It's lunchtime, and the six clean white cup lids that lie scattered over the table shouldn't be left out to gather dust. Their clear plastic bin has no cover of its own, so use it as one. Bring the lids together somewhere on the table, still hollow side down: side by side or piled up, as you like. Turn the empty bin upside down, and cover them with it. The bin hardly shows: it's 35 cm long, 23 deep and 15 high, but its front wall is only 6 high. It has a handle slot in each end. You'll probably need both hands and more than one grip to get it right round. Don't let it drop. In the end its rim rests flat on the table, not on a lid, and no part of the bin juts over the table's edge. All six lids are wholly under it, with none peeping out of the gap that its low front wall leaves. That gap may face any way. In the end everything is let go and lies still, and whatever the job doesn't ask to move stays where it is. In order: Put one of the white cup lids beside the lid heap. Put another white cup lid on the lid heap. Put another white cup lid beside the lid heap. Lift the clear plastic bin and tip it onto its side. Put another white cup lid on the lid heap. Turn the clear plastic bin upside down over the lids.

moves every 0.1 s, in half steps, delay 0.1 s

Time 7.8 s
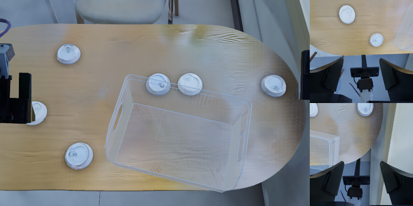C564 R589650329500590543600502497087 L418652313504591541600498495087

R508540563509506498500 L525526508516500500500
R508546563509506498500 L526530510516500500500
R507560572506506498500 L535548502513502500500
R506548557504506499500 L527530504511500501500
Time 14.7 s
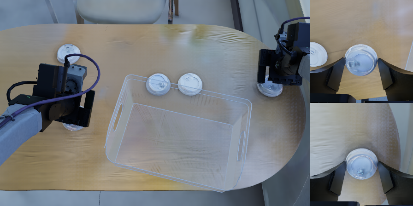C564 R589705370504590544600500491076 L437697338511586549597502474079

R427432515507474502490 L518486573493516498490
R428436513507474502490 L523488572493514498490
R428436513508474501490 L527490571492514499490
R428438510508474501490 L530492568490514498490
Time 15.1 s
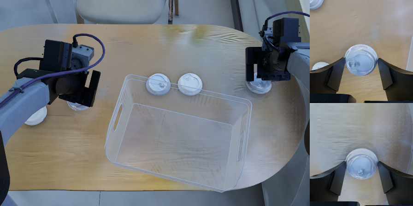C564 R579703371499590544600500502076 L440695353514586549595503468079

R427438508510474502490 L541494562490514498490
R428438510510474502490 L548496556490514498490
R428436510510474502490 L556498553489514499490
R425436509510474502490 L568500545489516499490
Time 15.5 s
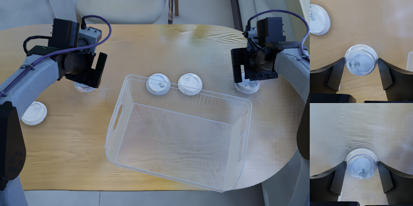C564 R569702371495590543599500512076 L444694368517586549593503463079

R425438507509474505490 L573500539489516499490
R424442502508474504490 L573504533486514499490
R428446500508474504490 L579506524486514499490
R432448499508474504490 L580510512486514499490
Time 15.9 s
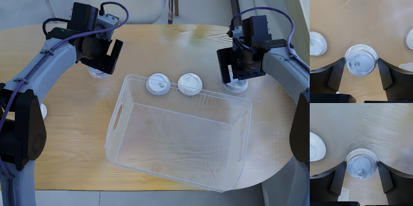C564 R558700370490590543597500523076 L455693379520585549590503456079

R438450499508476504490 L574514499484512500490
R450450502508480504490 L561514492484510500490
R460452502507484505490 L550514485487506500490
R467452504507486505490 L538514477487504500490
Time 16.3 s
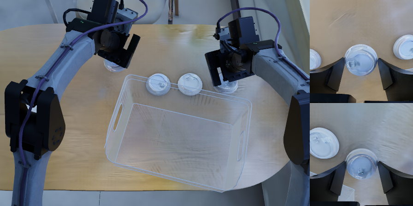C564 R550700369486590542595500531076 L467693383524585547587503450079

R471454503507488505490 L534514478487502500490
R471456503508488504490 L532512482489502499490
R471456503508488504490 L527512483489500499490
R474458503508488504490 L523512481489500499490
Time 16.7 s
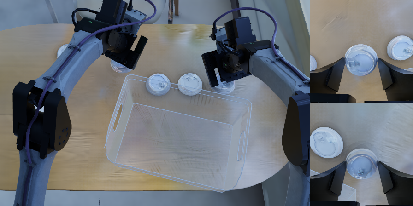C564 R548700369485590541594501533076 L472694382525586545585503447079

R476458502507488505490 L523512484490500500490
R477458503507490505490 L523512484490500500490
R477460503507490505490 L523512484490500500490
R478460502507490505490 L517512483490498500490
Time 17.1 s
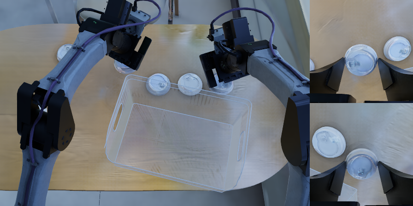C564 R547700368484590541594501535076 L475694382526586544584503446079

R480460504508490504490 L510510484490496500490
R483460504508492504490 L504510486490496500490
R483460504508492504490 L503510487492496499490
R485460504508492504490 L503510487492496499490
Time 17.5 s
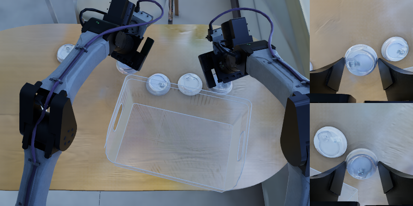C564 R546700368484590541594501535076 L476694381526586543584502446079

R485460504508492504490 L503510487492496499490
R488460504507492505490 L503510487493498501490
R489460506507494505490 L504508492493498501490
R494464505505498503490 L503504495
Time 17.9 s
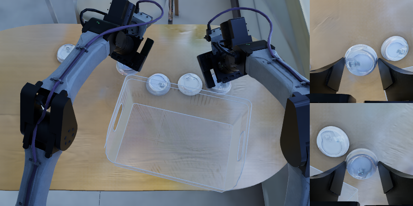C564 R545698368482589541592501538076 L476695380525588541585501447079

R497474505
R498490501
hold
R500506497
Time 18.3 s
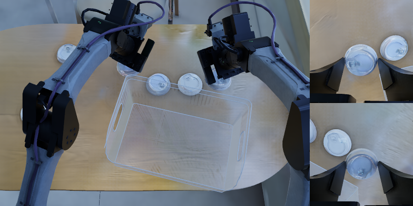C564 R544695369480588544592501539076 L476696380525588540585500447079

R502506499
R500504500
R500504500
R501504502
R501504502
R501504502
hold
hold
R501504502
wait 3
L519498492
L537498485
L562502475
